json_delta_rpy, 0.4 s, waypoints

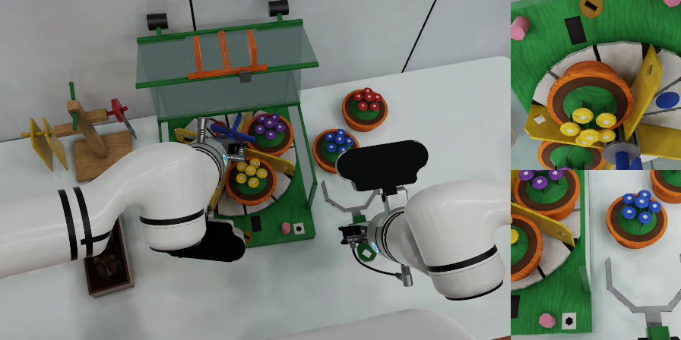R 299 -165 88, 36 -5 -93, -4 -100 4, 18. L 463 19 127, 59 -18 -78, 29 96 0, 0. Camera 103 35 782, 42 -8 -90, -19 -98 0

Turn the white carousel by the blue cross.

{"right": {"position": {"x": 31.0, "y": 0.2, "z": -6.2}, "rotation": {"roll": 2.8, "pitch": -2.3, "yaw": -2.7}, "grip": 0.00}, "left": {"position": {"x": -7.6, "y": -7.7, "z": -1.7}, "rotation": {"roll": 0.0, "pitch": 0.3, "yaw": -0.2}}}
